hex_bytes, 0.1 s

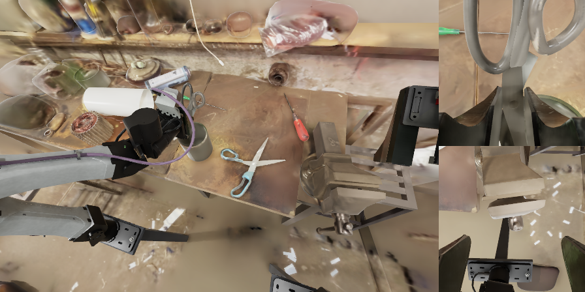R 270 289 117, 12 88 46, 96 1 -26, 87. L -169 444 370, 35 26 90, 93 6 -38, 20. Camera 590, -12 86 49, 99 14 0

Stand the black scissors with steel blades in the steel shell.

8008008008008008000007FC7FE806800800800FFF
